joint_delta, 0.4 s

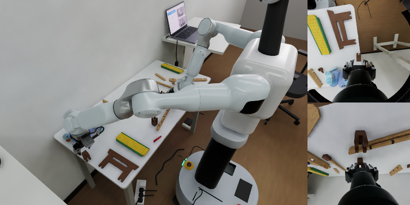R joints 28 74 -118 95 -35 -39 -44, 550 -151 34, 70 -13 -70, 18 98 0, 30. L joints -32 -49 120 -40 71 -37 -30, 626 527 94, 26 -4 -97, 15 99 0, 47. Camera -2 800 962, 41 -62 -67, -84 -55 0

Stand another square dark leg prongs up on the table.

R489485516500476508482470 L500500500500500500500501
